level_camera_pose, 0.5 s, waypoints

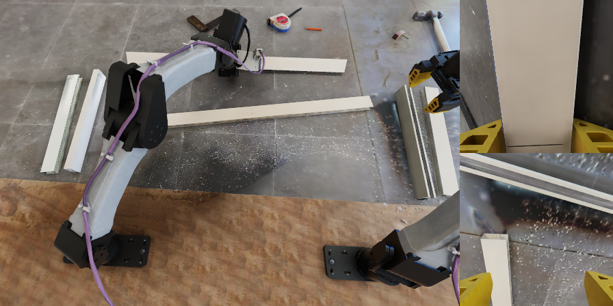R 469 432 320, 0 100 0, 17 0 -99, 65. L -1 541 551, 17 75 64, -6 65 -76, 40. Camera 566, -2 93 37, 100 3 0
R617608330500600500517500401065 L500635388517575564494565424040

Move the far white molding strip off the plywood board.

R617608330500600499516499401066 L501635389517573566494568427056
